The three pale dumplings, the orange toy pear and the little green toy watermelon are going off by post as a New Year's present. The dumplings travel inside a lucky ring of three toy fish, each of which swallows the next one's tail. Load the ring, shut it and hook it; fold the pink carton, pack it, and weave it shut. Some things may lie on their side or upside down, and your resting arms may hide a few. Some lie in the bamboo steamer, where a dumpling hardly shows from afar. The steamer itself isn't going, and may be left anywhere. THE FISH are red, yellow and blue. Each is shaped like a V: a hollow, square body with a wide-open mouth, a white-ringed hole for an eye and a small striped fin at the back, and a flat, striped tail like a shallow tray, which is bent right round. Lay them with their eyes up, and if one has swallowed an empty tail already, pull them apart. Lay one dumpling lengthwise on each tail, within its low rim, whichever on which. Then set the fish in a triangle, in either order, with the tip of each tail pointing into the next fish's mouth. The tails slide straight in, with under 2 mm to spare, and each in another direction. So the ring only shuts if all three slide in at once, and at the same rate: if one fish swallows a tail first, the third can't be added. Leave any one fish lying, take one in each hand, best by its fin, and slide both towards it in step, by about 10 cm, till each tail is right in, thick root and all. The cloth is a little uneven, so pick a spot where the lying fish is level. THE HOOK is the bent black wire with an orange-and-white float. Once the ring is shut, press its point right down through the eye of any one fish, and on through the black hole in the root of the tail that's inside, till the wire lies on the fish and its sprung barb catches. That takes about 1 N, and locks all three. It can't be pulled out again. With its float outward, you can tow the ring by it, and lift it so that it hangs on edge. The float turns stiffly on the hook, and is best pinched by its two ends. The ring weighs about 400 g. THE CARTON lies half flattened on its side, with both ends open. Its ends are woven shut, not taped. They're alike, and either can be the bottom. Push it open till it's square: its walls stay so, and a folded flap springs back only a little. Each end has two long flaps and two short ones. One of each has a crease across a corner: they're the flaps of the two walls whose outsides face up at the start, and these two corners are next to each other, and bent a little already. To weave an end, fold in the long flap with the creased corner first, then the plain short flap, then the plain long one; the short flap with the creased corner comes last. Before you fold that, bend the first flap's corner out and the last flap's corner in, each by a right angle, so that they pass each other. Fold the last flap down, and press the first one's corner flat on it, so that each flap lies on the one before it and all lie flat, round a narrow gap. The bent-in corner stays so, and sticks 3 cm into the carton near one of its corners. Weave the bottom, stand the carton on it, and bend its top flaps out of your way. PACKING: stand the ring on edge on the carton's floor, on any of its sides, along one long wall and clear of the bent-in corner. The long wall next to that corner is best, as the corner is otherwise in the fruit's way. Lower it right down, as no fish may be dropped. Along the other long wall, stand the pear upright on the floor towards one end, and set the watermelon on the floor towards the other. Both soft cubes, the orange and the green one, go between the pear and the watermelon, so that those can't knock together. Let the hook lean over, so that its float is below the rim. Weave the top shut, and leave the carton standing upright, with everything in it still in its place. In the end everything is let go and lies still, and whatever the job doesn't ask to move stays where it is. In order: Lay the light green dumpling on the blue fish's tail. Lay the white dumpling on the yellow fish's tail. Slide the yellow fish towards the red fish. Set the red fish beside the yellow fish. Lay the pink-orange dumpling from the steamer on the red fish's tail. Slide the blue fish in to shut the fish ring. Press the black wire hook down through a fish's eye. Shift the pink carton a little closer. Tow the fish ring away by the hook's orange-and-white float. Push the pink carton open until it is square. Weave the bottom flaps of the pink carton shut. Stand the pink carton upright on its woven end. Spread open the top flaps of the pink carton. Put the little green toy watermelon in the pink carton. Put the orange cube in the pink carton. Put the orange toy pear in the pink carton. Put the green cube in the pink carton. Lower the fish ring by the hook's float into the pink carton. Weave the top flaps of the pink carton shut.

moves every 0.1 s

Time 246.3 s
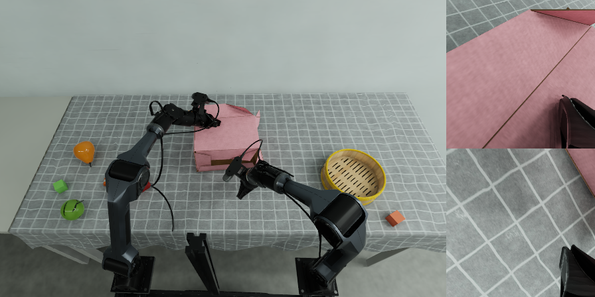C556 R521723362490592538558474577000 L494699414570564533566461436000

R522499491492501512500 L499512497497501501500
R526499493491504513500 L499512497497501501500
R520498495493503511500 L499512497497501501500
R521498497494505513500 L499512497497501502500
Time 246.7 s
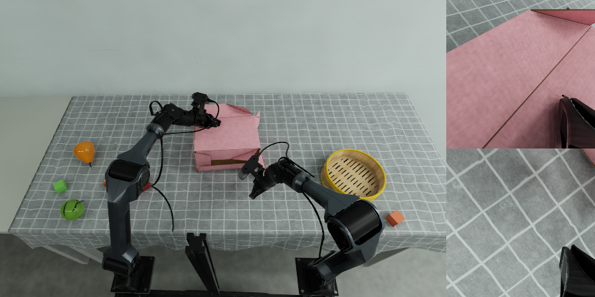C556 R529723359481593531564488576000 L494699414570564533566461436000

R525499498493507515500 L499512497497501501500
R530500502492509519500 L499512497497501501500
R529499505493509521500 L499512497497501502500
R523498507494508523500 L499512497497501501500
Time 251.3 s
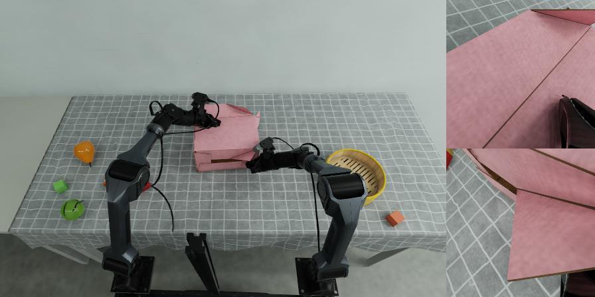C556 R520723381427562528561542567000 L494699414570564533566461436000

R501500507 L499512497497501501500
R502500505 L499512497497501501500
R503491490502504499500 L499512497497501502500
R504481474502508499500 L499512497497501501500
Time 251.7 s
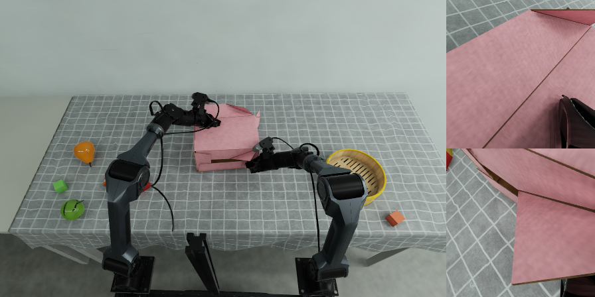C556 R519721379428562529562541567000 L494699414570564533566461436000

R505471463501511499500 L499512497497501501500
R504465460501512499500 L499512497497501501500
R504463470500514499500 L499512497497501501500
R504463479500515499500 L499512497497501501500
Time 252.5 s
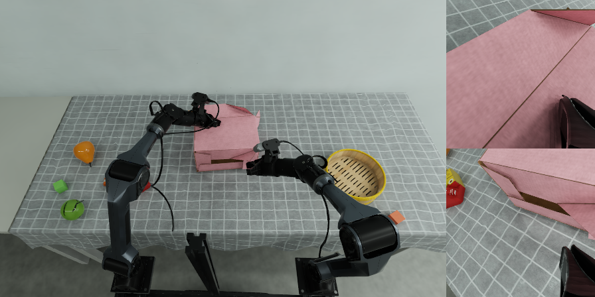C556 R519700368436562545576541550000 L494699414570564533566461436000

R502494521502503498500 L499512497497501501500
R502499518 L499512496497501501500
R502501515 L499512496497501502500
R503501514 L499512497497501502500
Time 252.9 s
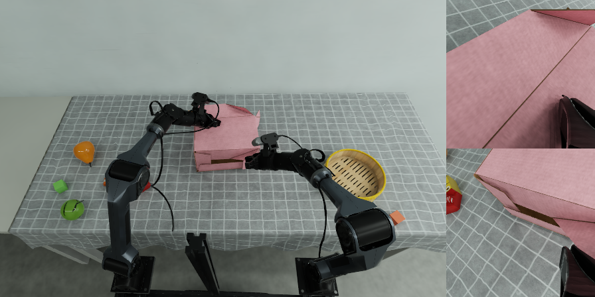C556 R518699372437562546576541550000 L494699414570564533566461436000

R504501513 L499512497497501501500
R504500513 L499512497
R504500513 L499512497497501502500
R504500510 L499512497497501501500
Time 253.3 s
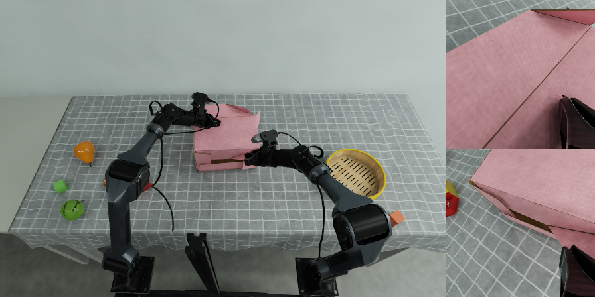C556 R518699375437562546577540550000 L494699414570564533566461436000

R504501506 L499512497497501501500
R504501504 L499512497497501502500
R504501504 L499512497497501501500
R504501504 L499512497497501501500
R504500503 L499512497497501502500
R504500503 L499512497497501501500
R504500503 L499512497497501501500
R504500503 L499512497497501502500
R504500503 L499512497497501501500
R504500503 L499512497497501501500
R503500503 L499512497497501502500
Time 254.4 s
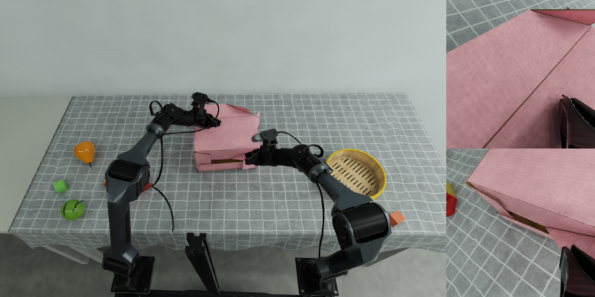C556 R518699376438563546577540550000 L494699414570564533566461436000

R502500503 L499512497497501501500
R502500502 L499512497497501501500
R501500502 L499512497497501502500
R501500502 L499512497497501501500
L499512497497501501500
L499512497497501502500
R504507501 L499512497497501501500
R506515501 L499512497497501501500
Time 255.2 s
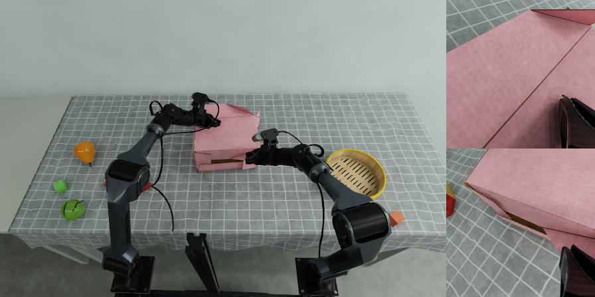C556 R519699377438563547577539550000 L494699414570564533566461436000

R508520501 L499512497497501502500
R509524500 L499512497497501501500
R509523501 L499512497497501501500
R509521503 L499512497497501502500
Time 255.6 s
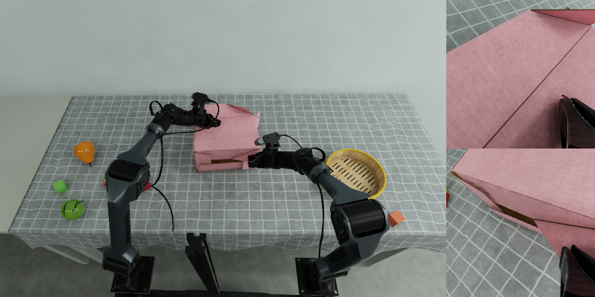C556 R521705377437562547577539551000 L494699414570564533566461436000

R509519506 L499512497497501501500
R508518509 L499512497497501501500
R507516512 L499512497498501502500
R505513514 L499512497497501501500
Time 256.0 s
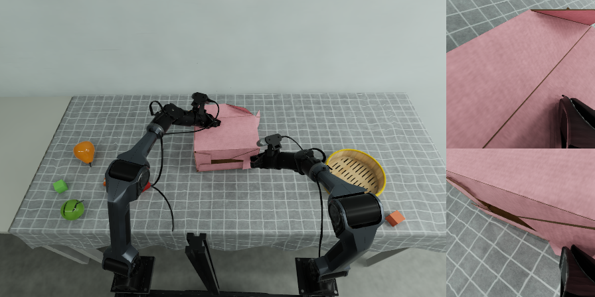C556 R524710380438563547577539550000 L494699414570564533566461436000

R503508513 L499512497497501501500
R502504511 L499512497497501501500
R503502508 L499512497497501501500
R503501506 L499512496497501502500
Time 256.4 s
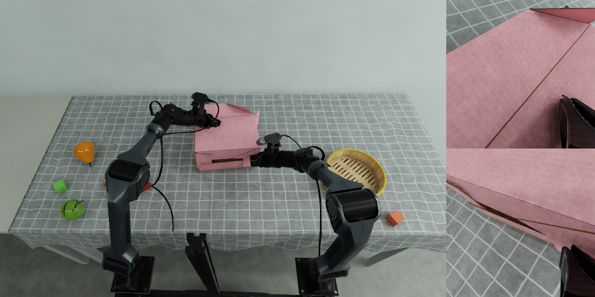C556 R524712382437563546577540551000 L494699414570563534566461436000

R503501505 L499512496497501502500
R503501505 L500512496497501501500
R503501505 L499512496497501501500
R503501505 L499512497497501502500
R504501496 L499512497497501502500
R504500489 L499512496497501501500
R504501483 L499512496498501501500
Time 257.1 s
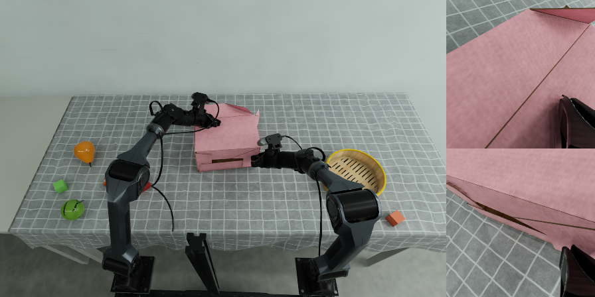C556 R525712381438563547578539549000 L494699414570563534566461436000

R502499484 L499512496497501502500
R500499484 L499512497497501502500
R500498485 L500511497497501501500
R500499484 L500512496497501501500
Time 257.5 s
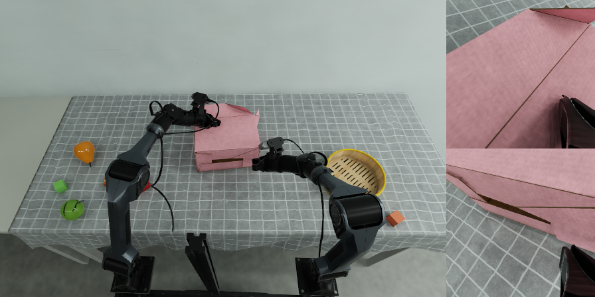C556 R525712377439563547578539549000 L494699414570563534566461436000

R499499484 L499512496497501502500
R499499485 L499512496497501502500
R499499485 L500512496497501501500
R498499485 L500512496497501501500
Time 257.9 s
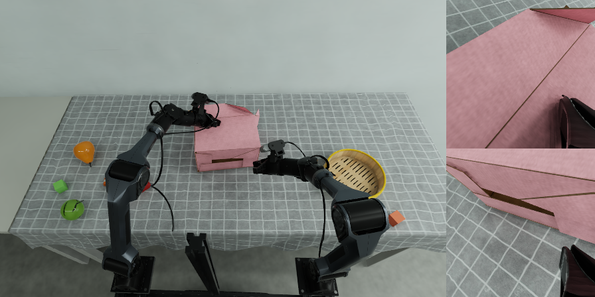C556 R526712375439563548578539548000 L494699414570563534566461436000

R498499488 L499512496497501502500
R498499491 L499512496497501501500
R497500493 L499512496497501501500
R497500493 L499512496497501502500
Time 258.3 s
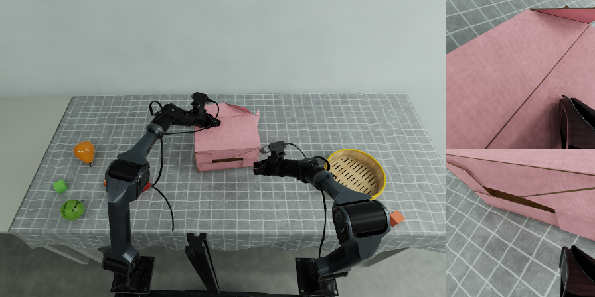C556 R526712374439563548578539548000 L494699414570563534566461436000

R497500493 L499512496497501502500
R497500493 L499512496497501501500
R497500492 L499512497497501501500
R497500493 L499512496497501502500
R497500493 L499512496497501502500
R497500493 L499512496497501501500
R497500493 L499512496497501501500
R497500493 L500512496497501502500
R497500493 L499512497497501502500
R507485495505495498500 L500500497497501501500
R518470498510492495500 L500489498497501501500
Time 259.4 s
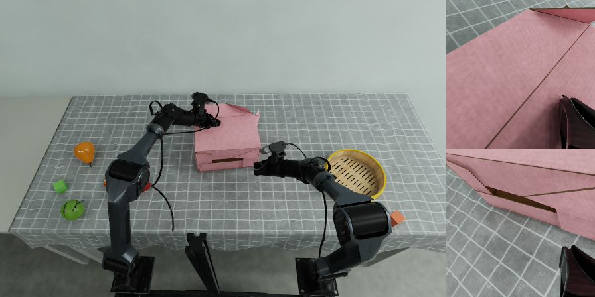C556 R527710373439562549578537551000 L494699414569564533567461436000

R528463498511490492500 L501484495500499504500
R532464498511490489500 L503479492503498507500
R528473497508492490500 L504478492505498507500
R530477494506494489500 L507479488508496508500
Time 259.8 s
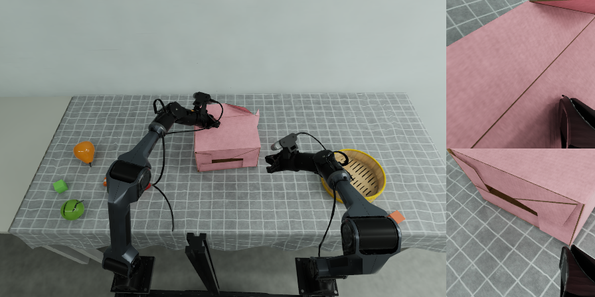C556 R537699373441563550576522562000 L493699413562571534571468438000

R534479493505495487500 L509480484511494509500
R532481493504496488500 L510480484511494508500
R534483492503498487500 L511480484511495508500
R537484491502499486500 L510480485511495508500
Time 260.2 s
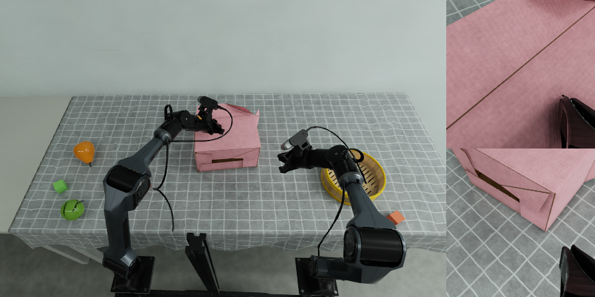C556 R547693371448568551575509565000 L495699408550575544578484439000

R535486491502500487500 L509480486511495507500
R523491493501500491500 L510480485511495507500
R511495496500500495500 L510480485511494507500
R505497498 L510480484511494507500
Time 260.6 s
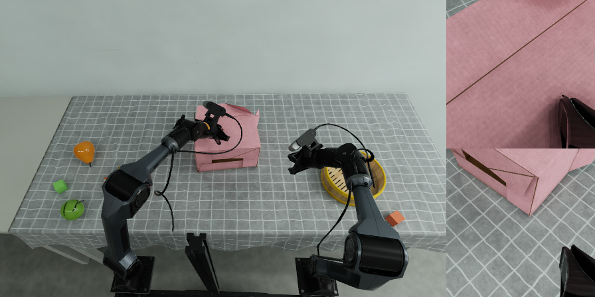C556 R554691369454572552575501566000 L496700404537575554582501443000

R503497499 L510480484511494507500
R502497500 L509480484511494506500
R502497500 L509481484511494506500
R502497500 L509481483512493507500
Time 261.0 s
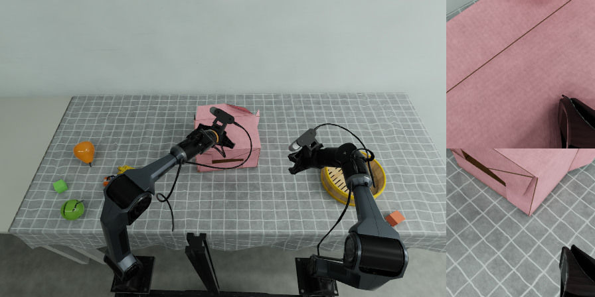C556 R554691369454573552575501566000 L498700400524573564584518448000

R502497500 L509481482512492508500
R502497500 L509481480513491509500
R502498500 L508481478514490510500
R502498499 L507486483512492507500
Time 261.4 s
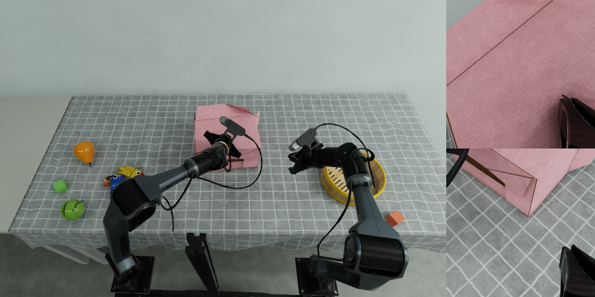C556 R554691369455573552575501566000 L500699393508566575582538458000

R502498499 L505491489510494504500
R501498500 L503491495506496499500
R501499500 L501495496503497497500
L501498495501498496500
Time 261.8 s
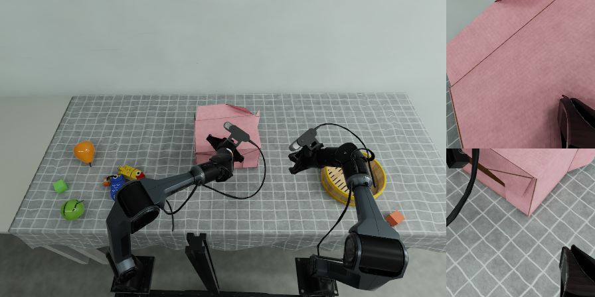C556 R554691369455573552576501566000 L501699392503560580581545463000

L501500495501499495500
L500502494500499495500
L499504492499499495500
L498506492498499496500
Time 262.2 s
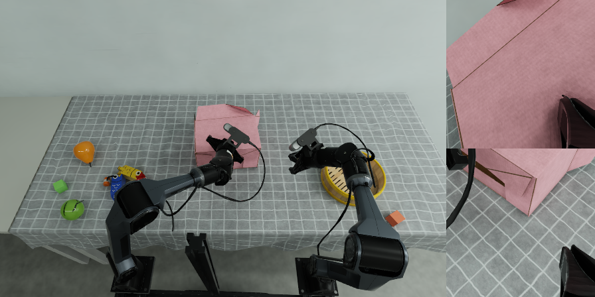C556 R554691369455573552576501565000 L501699392504557582581546464000

L498508491497499496500
L499508491496498496500
L499507492496498496500
L499507492496498497500
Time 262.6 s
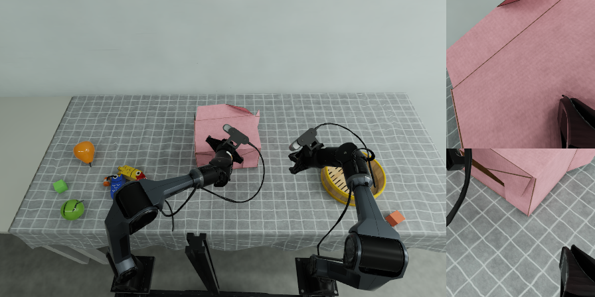C556 R554690369455573552576500565000 L501699392505557582581546464000

L499507492496498497500
L499507492496498497500
L499507492495498497500
L499507492495498497500
L499507492496498497500
L499507492496498497500
L499507492495498497500
L499507492495498497500
L499507492495498497500
L499507492495498497500
L500507486495498497500
L501507479496498497500
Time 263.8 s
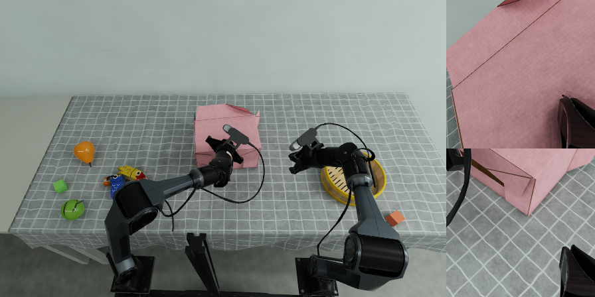C556 R555690369455573552576500565000 L501699391505556582581546464000

L501507473495498497500
L502507471495498496500
L502508471495498497500
L502510472495498497500
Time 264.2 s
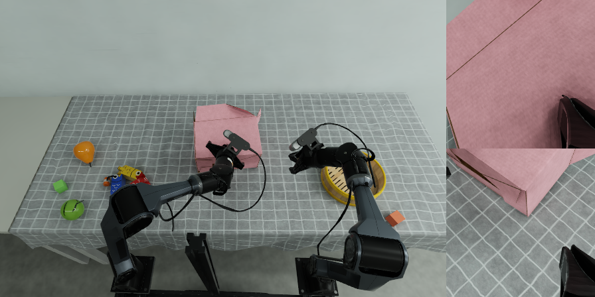C556 R555690369455573552576500565000 L501698385505556583582546464000

L502512471495498497500
L502513471495498497500
L503516468495498497500
L503519466495498497500
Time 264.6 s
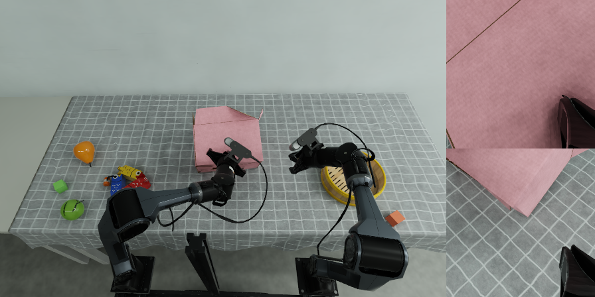C556 R555690369455573552576500565000 L502699377504555583582546465000

L503523465495498496500
L503526466495499496500
L504529467494499496500
L504531468494499497500
